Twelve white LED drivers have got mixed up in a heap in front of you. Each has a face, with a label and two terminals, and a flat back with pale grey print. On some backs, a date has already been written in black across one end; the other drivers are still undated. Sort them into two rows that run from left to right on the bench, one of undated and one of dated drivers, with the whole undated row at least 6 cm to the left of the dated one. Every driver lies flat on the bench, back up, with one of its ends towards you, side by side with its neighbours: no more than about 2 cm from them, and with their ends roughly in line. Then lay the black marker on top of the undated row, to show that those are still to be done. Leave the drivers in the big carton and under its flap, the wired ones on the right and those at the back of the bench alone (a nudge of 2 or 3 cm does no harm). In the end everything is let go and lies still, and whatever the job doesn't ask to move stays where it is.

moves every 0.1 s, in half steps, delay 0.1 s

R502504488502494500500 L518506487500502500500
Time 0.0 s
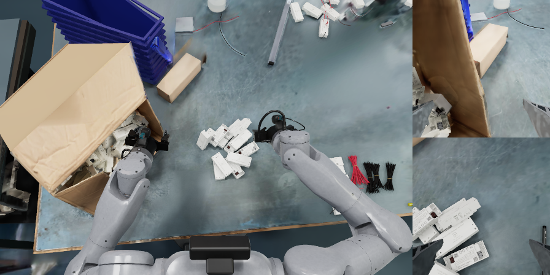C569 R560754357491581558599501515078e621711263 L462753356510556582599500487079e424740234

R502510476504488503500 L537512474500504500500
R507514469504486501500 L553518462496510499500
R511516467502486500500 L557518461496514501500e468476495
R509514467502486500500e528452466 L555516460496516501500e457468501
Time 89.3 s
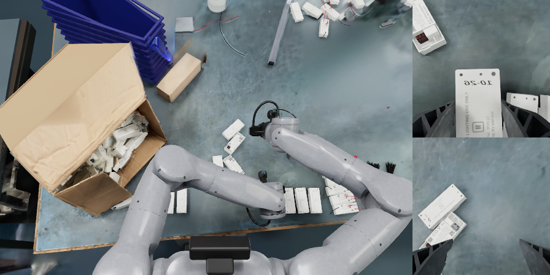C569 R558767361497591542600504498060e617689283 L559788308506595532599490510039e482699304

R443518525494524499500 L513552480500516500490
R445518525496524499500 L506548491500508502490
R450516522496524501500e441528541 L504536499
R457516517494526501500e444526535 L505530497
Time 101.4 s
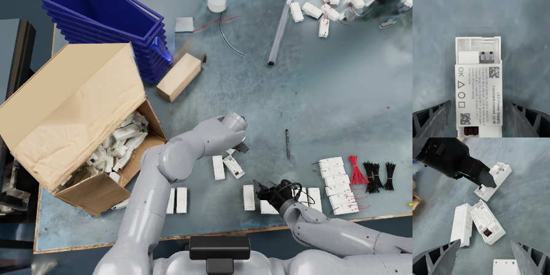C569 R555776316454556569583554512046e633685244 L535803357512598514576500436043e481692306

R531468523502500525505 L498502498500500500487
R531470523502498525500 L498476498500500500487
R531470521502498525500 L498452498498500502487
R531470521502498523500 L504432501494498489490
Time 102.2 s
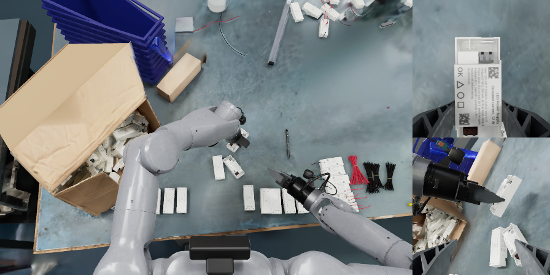C569 R564762323433533566556582515053e633684235 L537786354526596505576483437037e471681308

R523470520502496525500 L528436476484498471490
R519474517502496525500 L531440473484496471490
R518480515500496522500 L535442469485496469490
R513484510500496524505 L535442469485498469490e472482497
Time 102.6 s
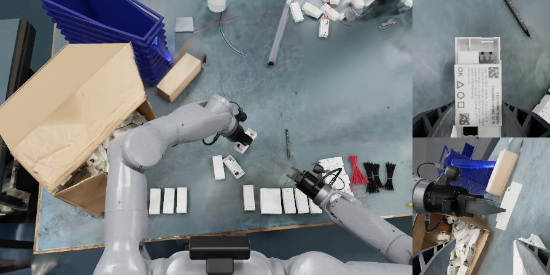C569 R568756327427519565538591517054e633684239 L544774348546589495571460442037e463676309

R513486510500496524505 L535444469484498471490e478486498
R509492508498494524500 L529452474486498473490
R507492507500494524500 L529456474484498471490
R504496503500494524500 L524462478485498469490
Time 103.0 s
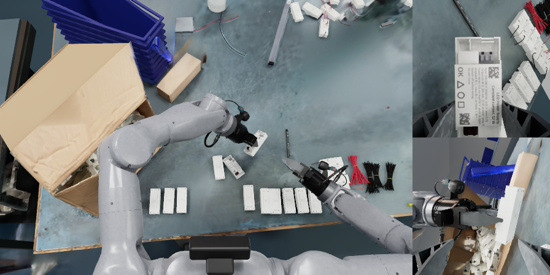C569 R572751329423503564519596519059e633685246 L551763342564576487561440448037e458675308

R504498503498494524500 L522466477483498469490
R502500502498494524505 L519472481482498471490
R502500502498494524505 L519476485484498471490
R496506497498496514500e493520517 L514478488484496471490
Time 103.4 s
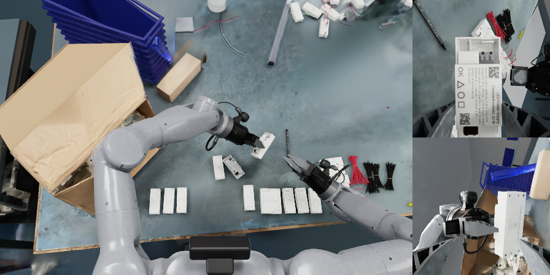C569 R573748330422487561500598520062e631688255 L555755338579558479546422457037e453679308

R494510497e498512498 L512480490484496471490
R500508498 L505490495491498482490
R502506498 L505492497490498484490
L509486495487498478490
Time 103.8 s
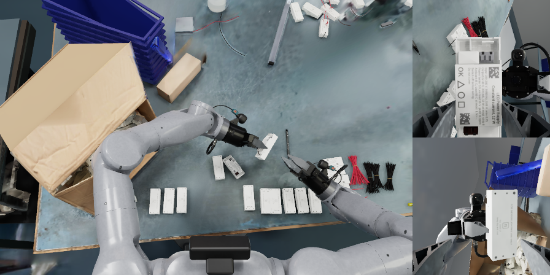C569 R573749330422484560496598520063e630690257 L558752336588542476532412465037e451686308

L505494497491498482490
L505496497490498484490
L507490497489498480490
L505494495489498482490
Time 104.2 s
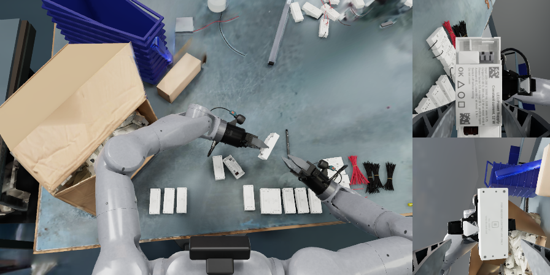C569 R573749330422485560496598519063e630690257 L559749335593527474520406472037e451691307

L507494495487498478490
L509490495486498473490
L505498497490498484490
hold
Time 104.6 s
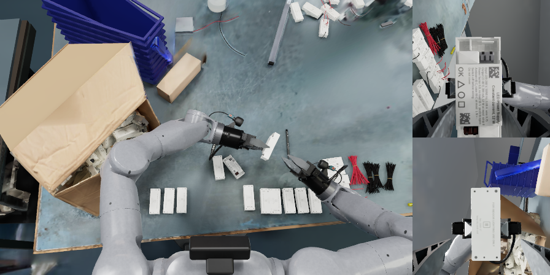C569 R573749330422485560496598519063e630690257 L560748334596510473505402480037e453698306

hold
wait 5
R482496513500500500494
R464494524500500498494
R450486532500498500493
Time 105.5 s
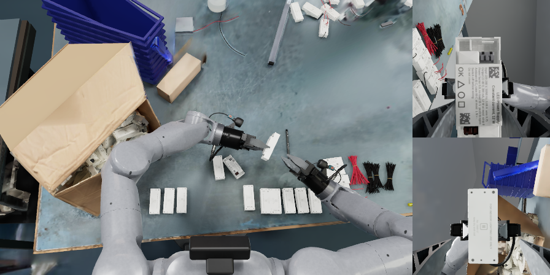C569 R571750331422486561497598519060e630690258 L560748334596509474504402481037e453699306

R448484534500498502495
R452486533
R455488529
R473492518502500500468
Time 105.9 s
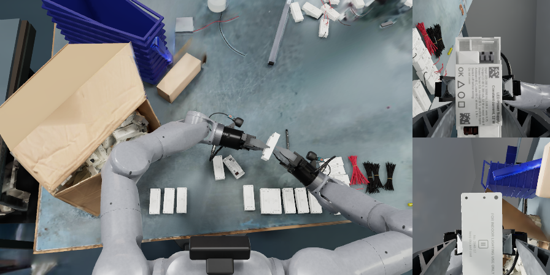C569 R562748338422487561497598518054e629691261 L560748334596509474504402481037e453699306

R487492506502498500468
R496496501502500500481
R498498502500500500485
R498498502500500500485
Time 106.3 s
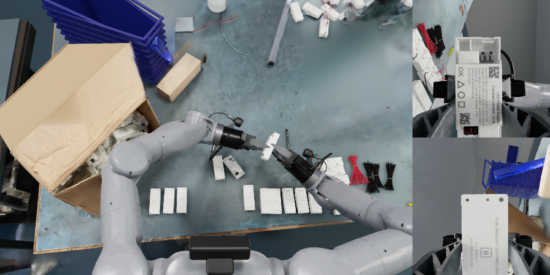C569 R560747339422486561497598519037e628691263 L560748334596509474504402481037e453699306

R498500500500500500485
R498500500 L502500498500500500517
L502500498500500500517
L500500498500502500512
hold
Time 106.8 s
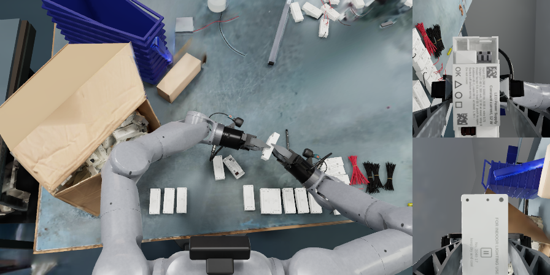C569 R560747339422486561497598519037e628691263 L560747334596508474503402481052e453699306

L500504502
L500504500
L498506500
R512504486500498498490 L472502508
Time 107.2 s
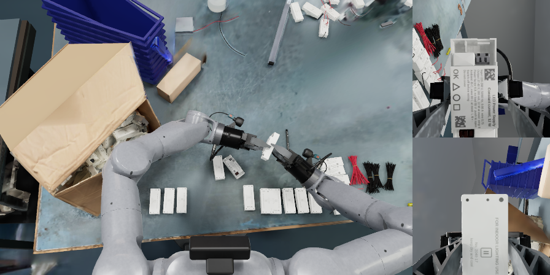C569 R560747339422486561497598519037e628691262 L560747334596508473503402481053e453699306

R528510468499498494490 L447500514
R508522461493498481490e518486450 L434502522503498507500
R478530462491498470490 L438502518505498509500
R459524467491498470490 L447500514508498513500
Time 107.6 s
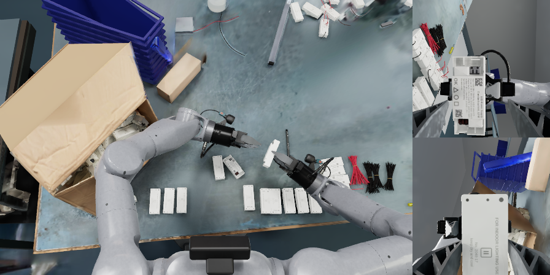C569 R560752333419497559508599515037e630689257 L551747336596510473505402480053e448697305

R454522472491498470490 L454504511511498520500
R450520474493496470490 L456502509513498522500
R447520475493496470490 L456504509515498521500
R445520477493496470490 L456504507515498521500
